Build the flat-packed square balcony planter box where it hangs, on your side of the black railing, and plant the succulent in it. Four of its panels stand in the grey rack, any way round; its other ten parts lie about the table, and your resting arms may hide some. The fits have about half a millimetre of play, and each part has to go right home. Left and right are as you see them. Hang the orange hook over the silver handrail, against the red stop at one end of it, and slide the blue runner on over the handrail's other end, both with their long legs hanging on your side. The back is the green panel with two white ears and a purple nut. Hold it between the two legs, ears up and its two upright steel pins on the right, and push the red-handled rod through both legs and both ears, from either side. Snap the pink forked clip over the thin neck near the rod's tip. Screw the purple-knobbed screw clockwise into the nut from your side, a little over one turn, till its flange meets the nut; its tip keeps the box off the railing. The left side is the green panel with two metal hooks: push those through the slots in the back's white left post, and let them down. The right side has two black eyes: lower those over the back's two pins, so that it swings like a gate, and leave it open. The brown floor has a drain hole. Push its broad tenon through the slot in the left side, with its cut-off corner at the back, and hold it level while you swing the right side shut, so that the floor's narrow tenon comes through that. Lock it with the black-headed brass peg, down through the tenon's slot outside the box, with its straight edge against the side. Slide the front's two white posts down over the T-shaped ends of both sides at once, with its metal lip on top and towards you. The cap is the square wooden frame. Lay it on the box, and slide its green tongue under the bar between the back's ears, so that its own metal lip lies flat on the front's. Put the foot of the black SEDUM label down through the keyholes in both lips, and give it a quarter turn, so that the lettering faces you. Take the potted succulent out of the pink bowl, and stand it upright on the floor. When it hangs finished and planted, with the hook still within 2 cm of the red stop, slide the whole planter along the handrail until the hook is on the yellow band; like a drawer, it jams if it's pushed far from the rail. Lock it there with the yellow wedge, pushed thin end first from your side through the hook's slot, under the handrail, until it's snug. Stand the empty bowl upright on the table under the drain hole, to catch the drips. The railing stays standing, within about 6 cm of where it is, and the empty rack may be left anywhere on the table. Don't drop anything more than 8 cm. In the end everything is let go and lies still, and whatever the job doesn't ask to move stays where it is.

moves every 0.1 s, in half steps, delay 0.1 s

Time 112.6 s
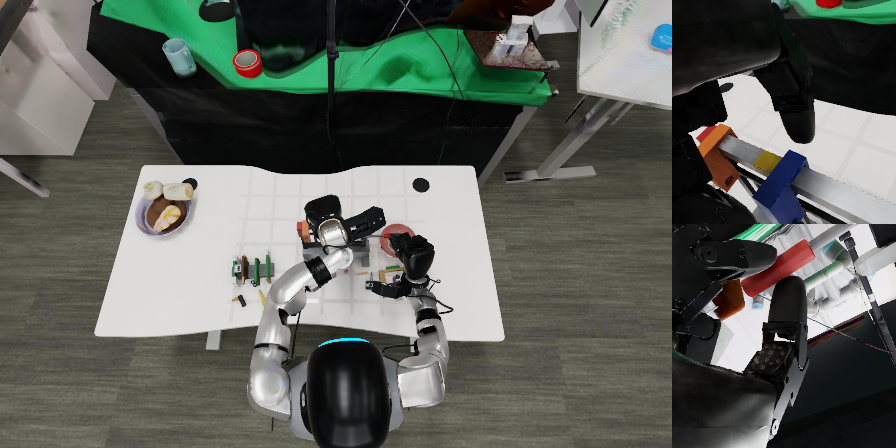C564 R533726348445518582505403525012e554719275 L496706352518598501504500400056e472685298

L503512503
L502512501
L502510501
L499504502500498500474
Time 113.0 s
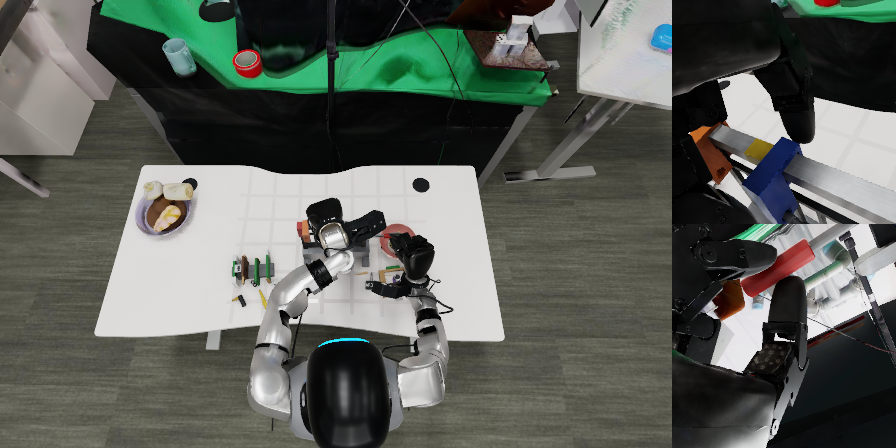C564 R533726348445518582505403525012e554719275 L496709352518598501504501400056e472687298

L497500503500498500474
L499500502500500500481
L500500500500500500490
L500500500500500500490
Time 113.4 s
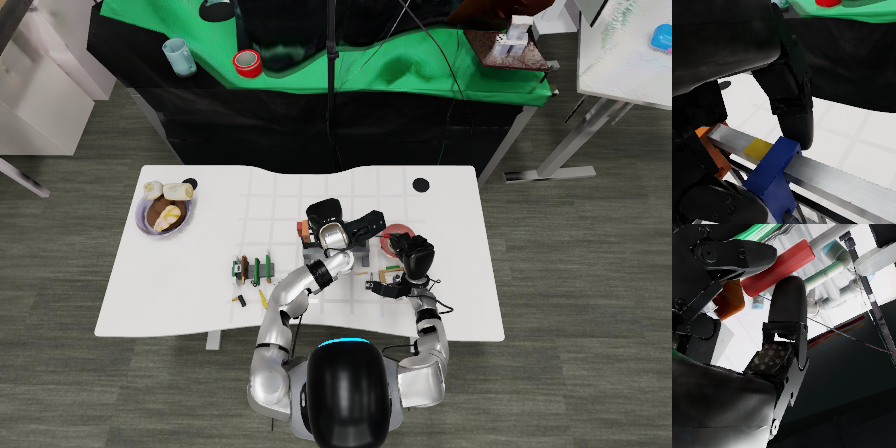C564 R533726348445518582505403525012e554719275 L496709352518598502504501400042e472687297

L500500500500500500490
R500502500500502500491
R501502498500504500491
R501504498500506500491
R503502500500506500491
hold
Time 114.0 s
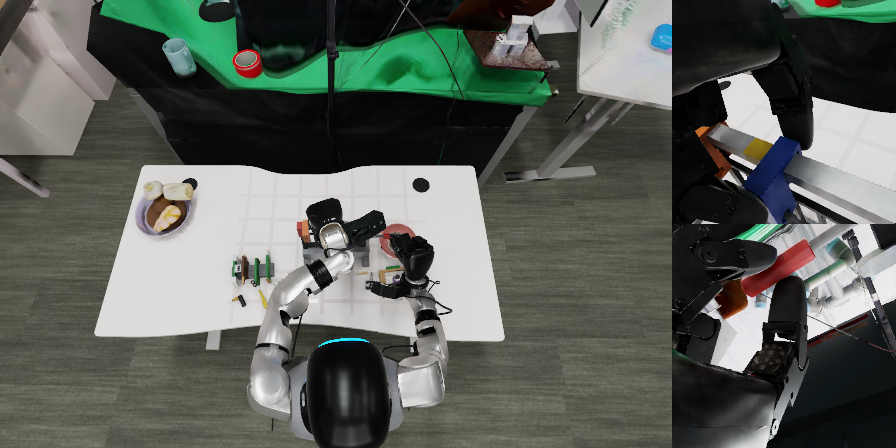C564 R533727348447518583506403525012e553720274 L496709352518598502504501400042e472687297

hold
hold
L503500500
L507500501
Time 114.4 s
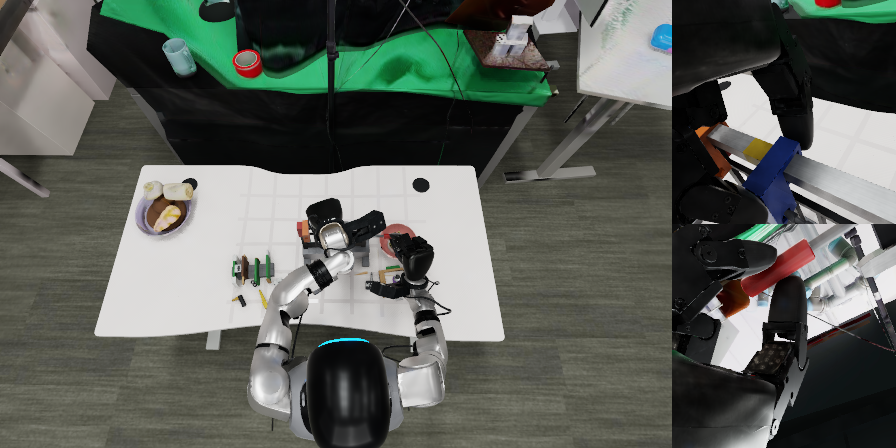C564 R533727348448518583506403525012e553720274 L496709352517598502504501400042e472687297

L508500499e514508496
L508500499e514508496
L507498501
hold
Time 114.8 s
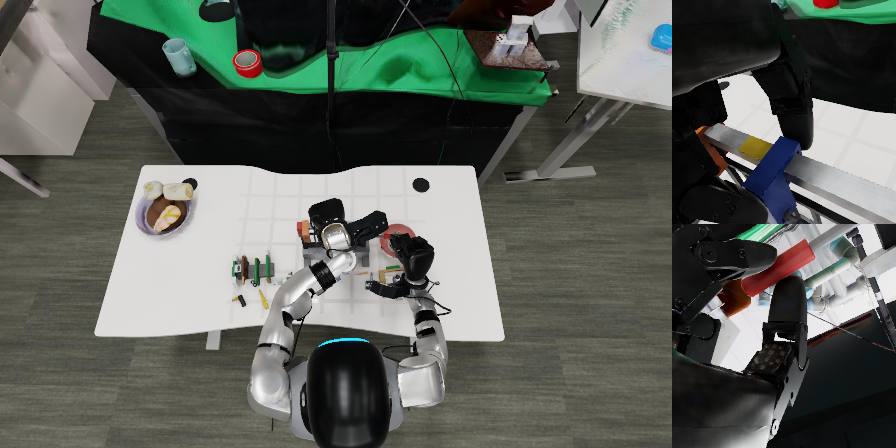C564 R533727348448518584506403525012e553720274 L498709352518598502504502400042e474688297

hold
hold
hold
L500500500500500500515
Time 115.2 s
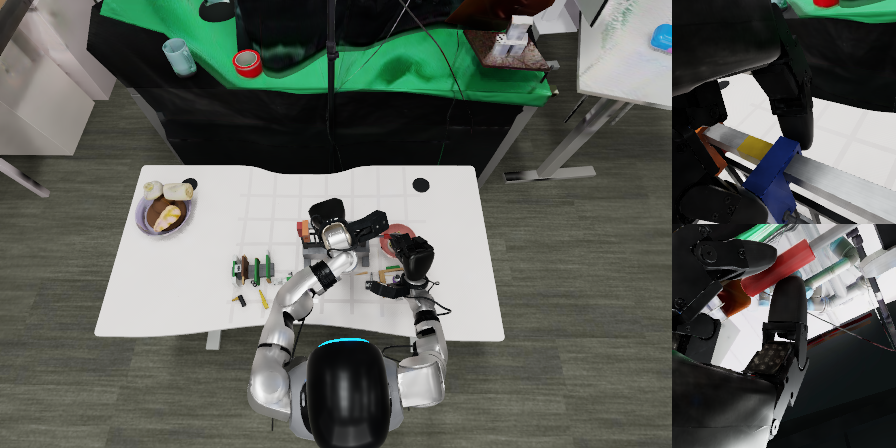C564 R533727348448518584506403525012e553720274 L498709352518598502504501400042e474688297

L500500500500500500515
L500500500500500500511
L500500500500500500508
L500500500500500500506
